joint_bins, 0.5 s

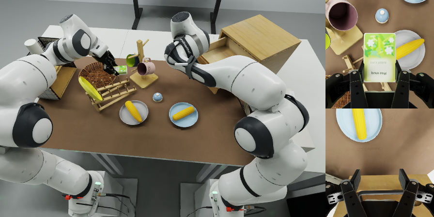R joints 4 8 26 -94 -17 101 -87, 549 -136 297, 11 -19 -98, 85 52 -1, 72. L joints -21 -5 13 -113 -23 114 83, 552 256 284, 8 -40 -91, -98 -18 -1, 50. Camera -143 -47 998, 54 3 -84, 7 -100 0

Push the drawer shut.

121 135 122 121 124 143 119 209 137 146 137 142 122 127 141 27
